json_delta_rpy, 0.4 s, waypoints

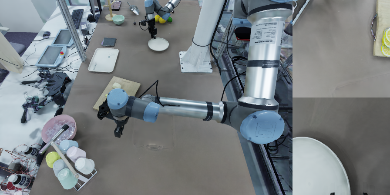R 367 -308 39, -17 31 -94, 46 -81 -35, 45. L 518 742 226, 6 -12 -99, -23 -97 10, 88. Camera 380 1120 1014, 3 -58 -81, -100 -4 0

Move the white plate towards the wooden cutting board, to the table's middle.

{"right": {"position": {"x": 1.0, "y": 2.8, "z": -5.0}, "rotation": {"roll": 0.0, "pitch": -0.1, "yaw": -0.1}, "grip": 0.06}}
